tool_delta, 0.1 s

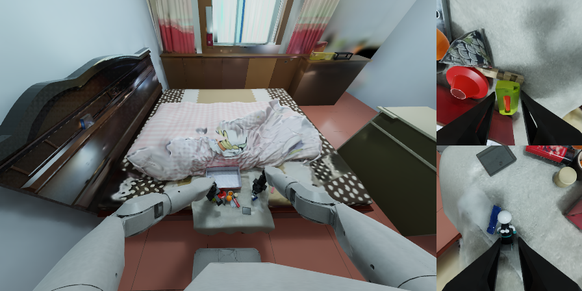R 287 979 365, -32 88 -35, -75 -1 66, 31. L -45 969 324, 5 100 -5, -81 0 -59, 46. Base. Camera 991, -1 75 66, 100 1 0

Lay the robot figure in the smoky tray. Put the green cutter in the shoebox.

R498503497499499499491 L499500501500500500492 B500500500
